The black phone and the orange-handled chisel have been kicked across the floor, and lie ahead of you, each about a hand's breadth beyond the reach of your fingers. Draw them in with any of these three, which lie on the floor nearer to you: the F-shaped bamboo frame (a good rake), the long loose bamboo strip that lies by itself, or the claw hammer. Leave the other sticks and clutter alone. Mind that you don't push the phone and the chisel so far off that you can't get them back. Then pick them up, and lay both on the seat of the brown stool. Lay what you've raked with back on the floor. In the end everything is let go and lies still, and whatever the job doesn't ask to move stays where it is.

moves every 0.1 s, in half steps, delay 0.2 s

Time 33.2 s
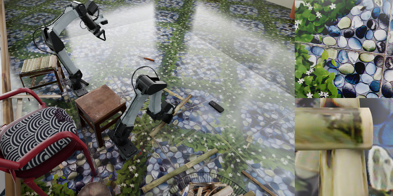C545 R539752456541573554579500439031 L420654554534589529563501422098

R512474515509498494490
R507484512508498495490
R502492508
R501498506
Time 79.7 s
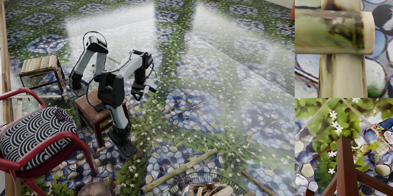C545 R491685440500600501477501403094 L439755543538571559583502444031

L529540502504510491490
L522524502504506491525
L518510502502502489525
L515500503502502489522
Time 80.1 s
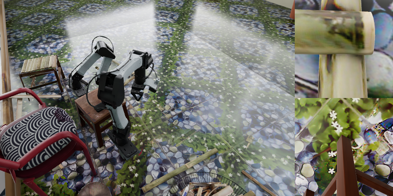C545 R491685440500600501477501403094 L440764544540572556580503439032

L506506499
L498514496
L494518494
L493518493
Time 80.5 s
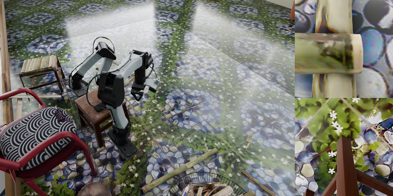C545 R491685440500600501477501403094 L443762545544568558579501439054

L496512495
L500504496
hold
L501464498
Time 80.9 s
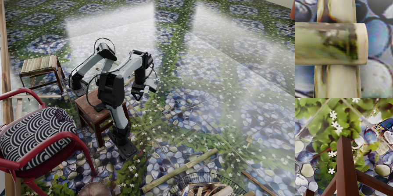C545 R491685440500600501477501403094 L442764545543569557579501439054

L501424498
L504398505497494498500
L499398509494490501500
L486446522484480506500
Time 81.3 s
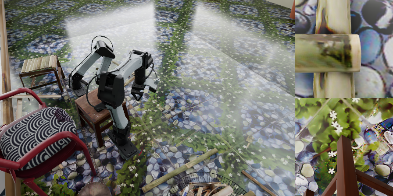C545 R491685440500600501477501403094 L443758545545568557579500438054

L470486528474470514500
L467512536467464514500
L473514535465460510500
L479508536465458506500
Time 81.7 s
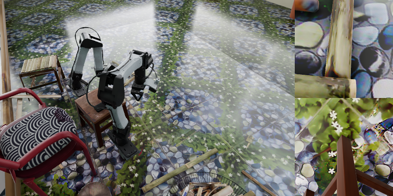C545 R491685440500600501477501403094 L445745550542569559585494447054

L481504537465458506500
L481500537465456503500
L481496537465456503500
L480494535466456502500
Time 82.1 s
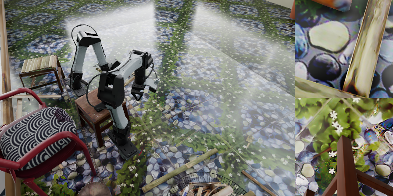C545 R491685441500600501477501403094 L444746558529578555594488468054

L483494534466456502500
L482498531463456502500
L479502529462456504500
L475510524461456506500
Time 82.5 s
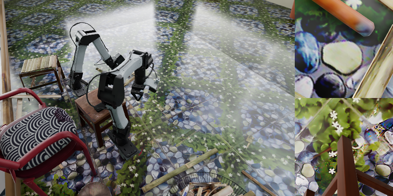C545 R491685441500600501477501403094 L444744568520585550598482492054

L471514519458456506500
L471514519458456506500
L473510520458456506500
L475508520458456506500
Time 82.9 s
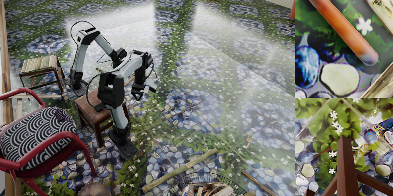C545 R491685441500600501477501403094 L444743577512591540596479517054

L475506517458456506500
L475506513458456506500
L474504511457454508500
L474504507458458506496
